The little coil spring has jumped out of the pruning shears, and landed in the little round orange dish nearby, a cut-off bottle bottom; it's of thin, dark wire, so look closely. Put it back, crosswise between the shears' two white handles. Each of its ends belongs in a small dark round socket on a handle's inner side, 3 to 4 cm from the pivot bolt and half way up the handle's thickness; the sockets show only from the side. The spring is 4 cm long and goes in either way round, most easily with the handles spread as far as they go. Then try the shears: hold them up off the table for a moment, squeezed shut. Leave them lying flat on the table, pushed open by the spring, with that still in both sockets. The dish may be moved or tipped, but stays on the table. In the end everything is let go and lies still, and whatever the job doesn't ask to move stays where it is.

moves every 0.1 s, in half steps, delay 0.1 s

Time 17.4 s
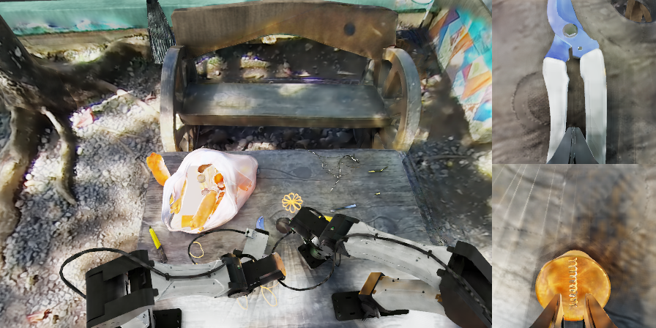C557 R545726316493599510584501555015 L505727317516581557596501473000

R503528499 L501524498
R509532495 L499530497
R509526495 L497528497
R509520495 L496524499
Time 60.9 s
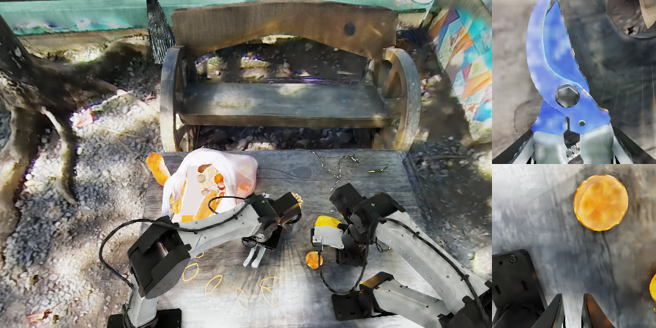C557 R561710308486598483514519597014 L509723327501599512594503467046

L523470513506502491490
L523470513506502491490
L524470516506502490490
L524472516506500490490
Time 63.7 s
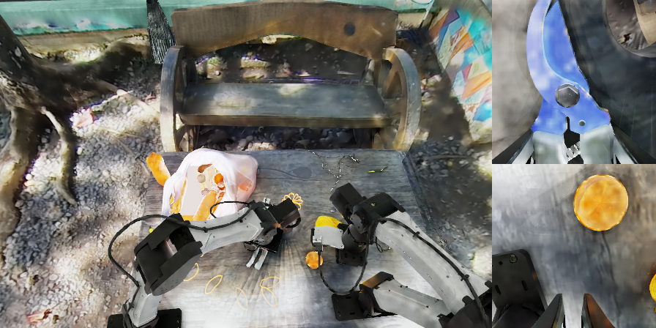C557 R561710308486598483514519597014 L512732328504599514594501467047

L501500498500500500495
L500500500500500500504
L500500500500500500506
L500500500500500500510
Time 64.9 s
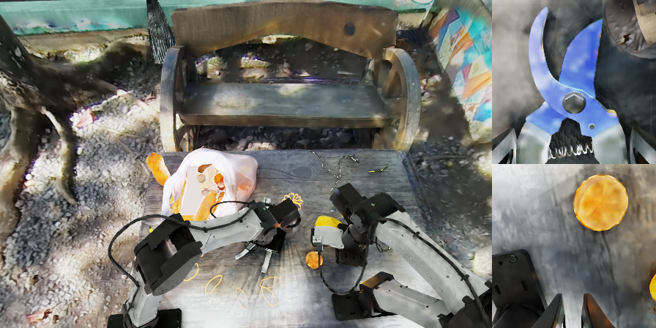C557 R561710308486598483514519597014 L512732329504599514594501467075

L500498500500500500517
L500488500500500500508
L500478500
L498458488508500497500
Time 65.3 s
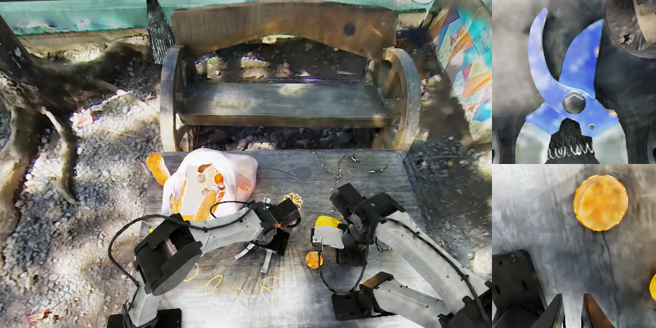C557 R561710308486598483514519597014 L512732329504599514594501467094

L497438480516500493500
L486422454536500486500
L477414433554498478500
L474426436553496480500
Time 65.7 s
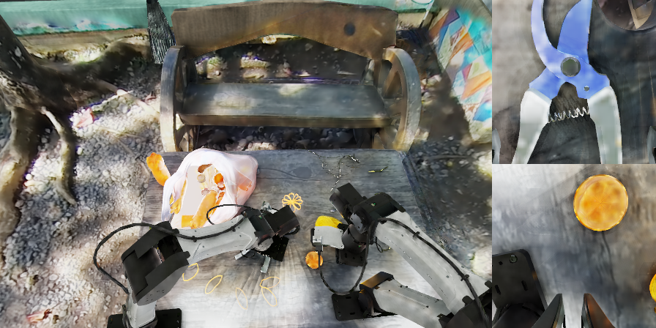C557 R561710308486598483514519597014 L510726322509597523593500464094

L471440454546490486500
L477464487531488493500
L480478507519486497500
L490482513512490496500
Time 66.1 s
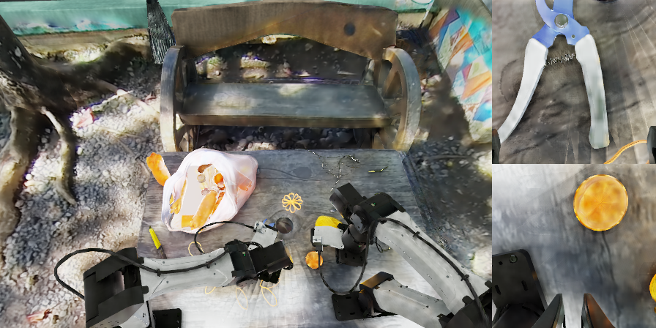C557 R561710308486598483514519597014 L507720313515590541593501463094

L494482510509492495500
L495482507509494495500
L496482505506494496500
L499484504506496496500
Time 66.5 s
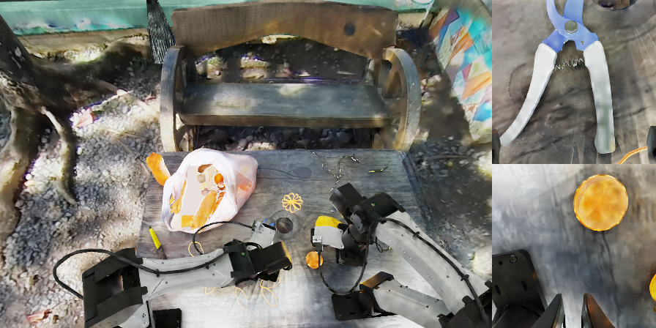C557 R561710308486598483514519597014 L507719314515589544594502465094

L499490502
L500496500
hold
hold
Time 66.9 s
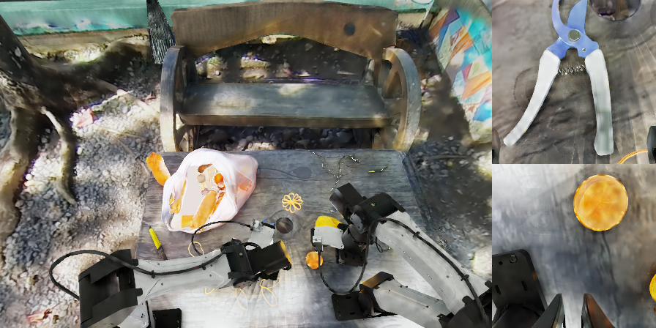C557 R561710308486598483514519597014 L507717315515588546594501467095

hold
hold
hold
hold
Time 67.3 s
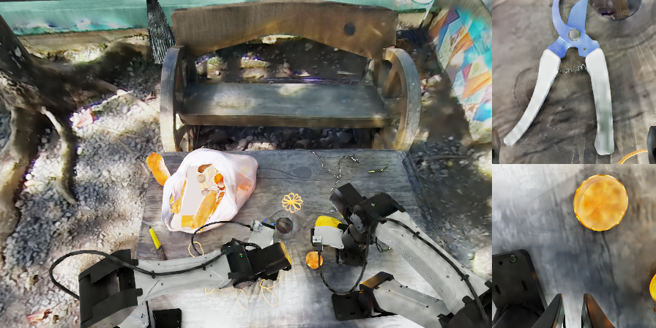C557 R561710308486598483514519597014 L506717315515588546594501467095

hold
hold
hold
hold
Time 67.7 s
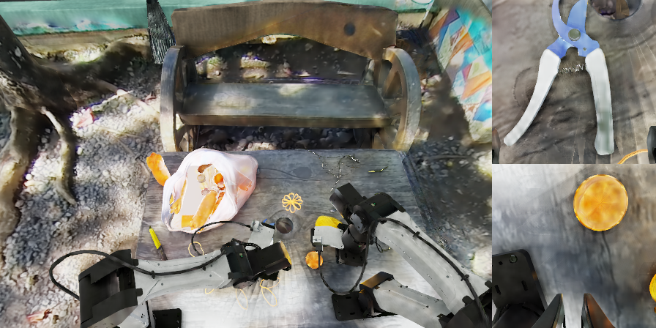C557 R561710308486598483514519597014 L506717315515588546594501467095

hold
hold
hold
hold
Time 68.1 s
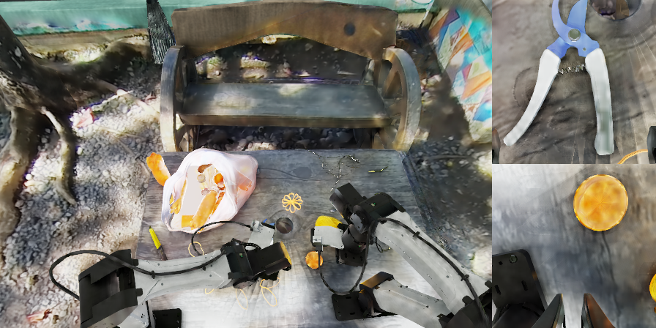C557 R561710308486598483514519597014 L507717315515588546594501467095

done
